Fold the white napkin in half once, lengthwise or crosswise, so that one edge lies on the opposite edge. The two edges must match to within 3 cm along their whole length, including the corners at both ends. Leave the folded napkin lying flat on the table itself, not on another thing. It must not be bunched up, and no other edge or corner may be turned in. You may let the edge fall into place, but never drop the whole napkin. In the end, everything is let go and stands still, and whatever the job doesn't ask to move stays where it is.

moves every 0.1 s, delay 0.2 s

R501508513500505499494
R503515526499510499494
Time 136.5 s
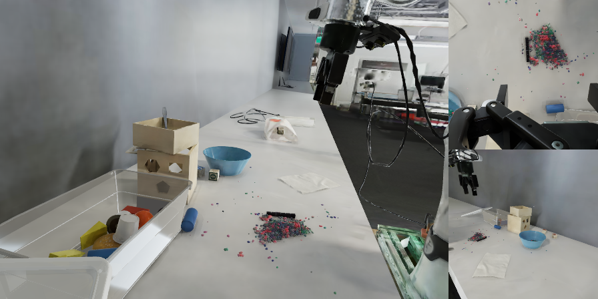C516 R558517414486599499486497401088e674458361

R505528547499518498486
R505538563499524497491
R505546570499528496483
R504550571499529495490
R504553570500530495483
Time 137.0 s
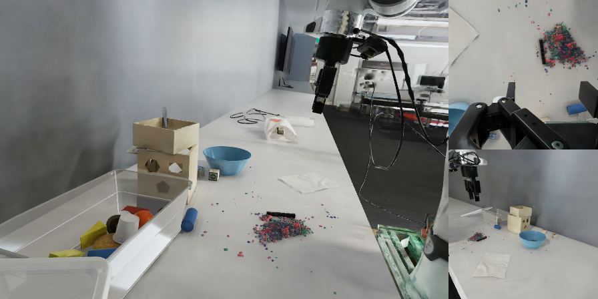C516 R560524426488599499469495405071e669455362

R504555569500530495491
R504558565500530495483
R504560563500530495490
R503564559500530494485
R502567555499530494493
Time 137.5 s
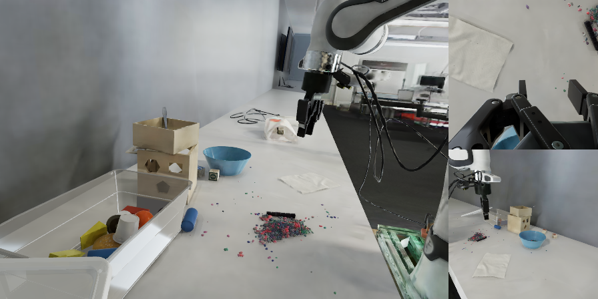C516 R563544449493600500437495423047e650446368

R499566545499528495494
R498564536499526496500
R496554525500519497500
R496544518500512498500
R496525513500507500500
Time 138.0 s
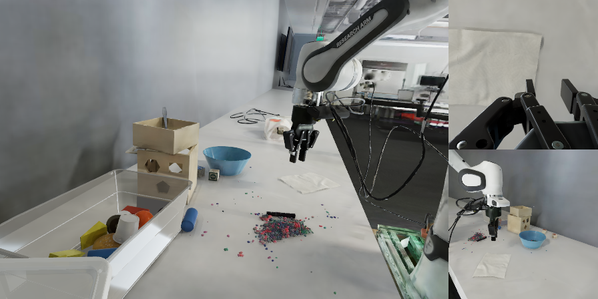C516 R565569464499600500414499448035e629443382

R496511510501505501500
R496501508501503501500
R497497507501503502500
R497496506501503502500
R498497505501503502500
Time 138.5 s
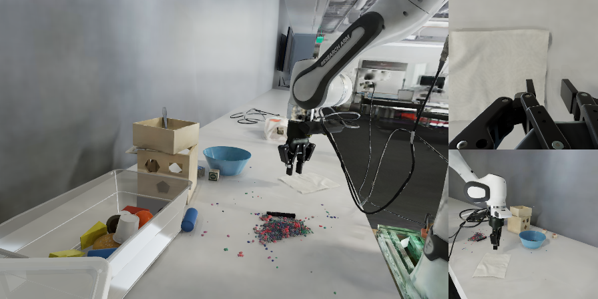C516 R564578466501600499411501454035e620444388

R498497504
R498497504
R498497504
R498497504
R498497504
R498498503
R499498502
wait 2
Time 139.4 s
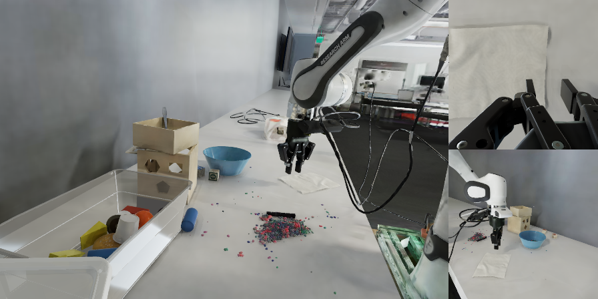C516 R564578468500600500410500455035e620444389

hold
R498514500500497500500
R497530500500494500500
R498535499500494500500
R500536498499494499500
R500529498499495499500
R499521498500496499500
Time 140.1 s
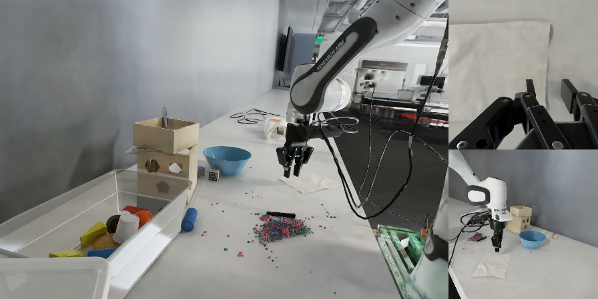C516 R563583468499600500411500455035e617445391

R498515498500496500500
R498512497500496500500
R498508497500496500465
R499507497499496500465
R499506496499496500468
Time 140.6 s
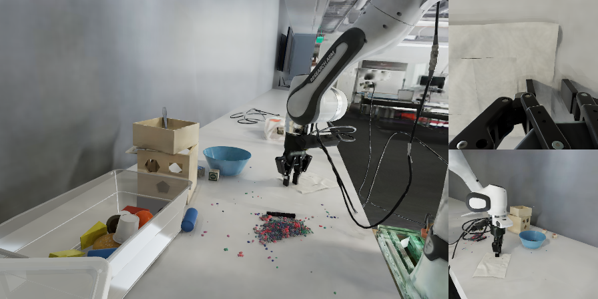C516 R563589469500600501411500454034e612447394

R500507495499496500478
R501507495499497499489
R502507495499497499492
R501507495499497499492
R501507495499497499492
